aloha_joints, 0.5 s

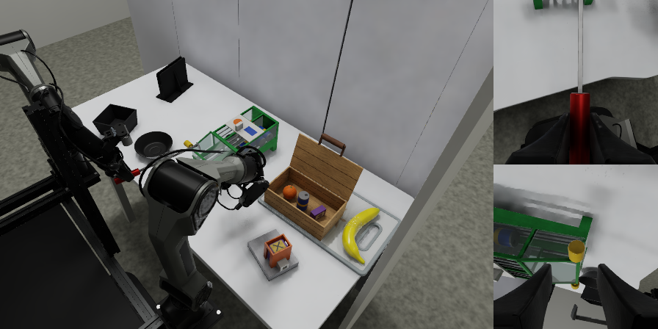R joints 13 88 -44 56 38 56, 284 -111 129, 26 59 -76, -96 4 -29, 42. L joints -90 70 -36 32 49 -94, 80 71 135, 37 -31 -87, -27 -94 22, 18. Camera -122 -603 836, 48 49 -73, 72 -70 0
[-1.572, 1.227, -0.628, 0.555, 0.858, -1.637, 0.18, 0.221, 1.534, -0.776, 0.985, 0.666, 0.970, 0.42]

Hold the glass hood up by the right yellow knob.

[-1.659, 1.449, -0.642, 0.595, 0.847, -1.717, 0.00, 0.222, 1.538, -0.776, 0.985, 0.671, 0.970, 0.42]
